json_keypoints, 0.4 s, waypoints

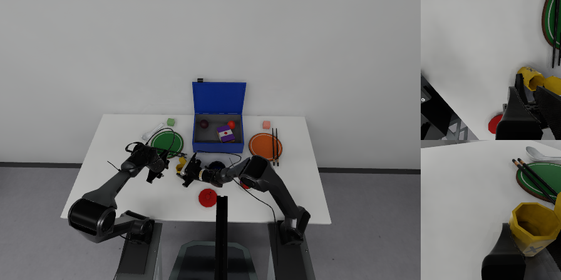R 270 167 22, 38 80 -46, 91 -42 1, 43. L 216 228 132, 17 -8 -98, 88 -43 19, 30. Camera -194 15 988, 55 1 -83, 1 -100 -1
{"right": {"points": [224.8, 70.7, 77.4, 241.8, 180.1, 21.6, 298.7, 153.5, 22.0]}, "left": {"points": [195.7, 238.0, 249.7, 238.2, 217.5, 136.5, 194.2, 238.9, 127.1]}}

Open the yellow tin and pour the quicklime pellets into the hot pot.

{"right": {"points": [225.6, 71.5, 76.5, 250.2, 177.8, 21.3, 293.3, 157.3, 21.5]}, "left": {"points": [195.5, 238.0, 249.7, 238.3, 217.4, 136.6, 194.1, 239.0, 127.1]}}
